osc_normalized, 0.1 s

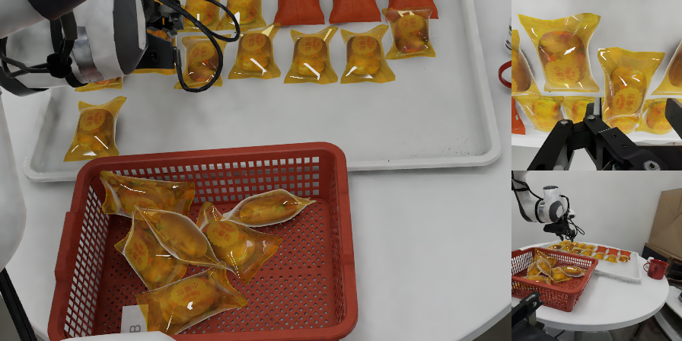R 764 218 82, 52 7 -85, -14 99 0, 67. Camera -97 -209 855, 61 21 -76, 19 -97 -12

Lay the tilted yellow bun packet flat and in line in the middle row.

[0.001, -0.002, 0.004, 0.000, 0.000, 0.000, -0.50]
